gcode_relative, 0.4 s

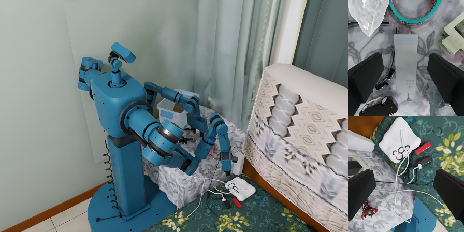R 385 -418 169, 25 -1 -97, -66 -73 -16, 72. L 548 14 52, 18 4 -98, 17 -99 -1, 55. Camera -543 -1209 1314, 48 67 -56, 81 -59 0

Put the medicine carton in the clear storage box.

T2 G91 G1 X1.3 Y0.0 Z-12.8 A0.1 B0.1 C0.2 S49.3
